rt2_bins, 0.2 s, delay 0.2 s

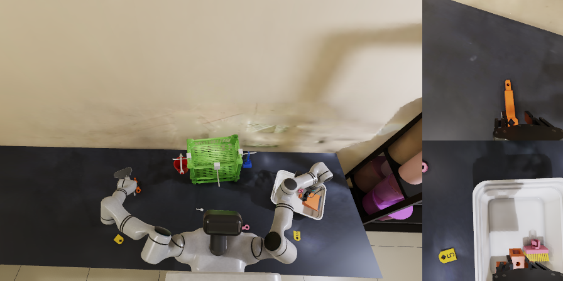R 327 -505 137, -1 -3 -100, 93 -37 0, 24. L 390 529 63, 34 18 -92, 45 -89 -1, 39. Camera -126 14 1422, 54 2 -84, 3 -100 -1

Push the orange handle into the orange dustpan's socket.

0 128 128 128 128 128 128 253 129 130 124 128 128 128 96
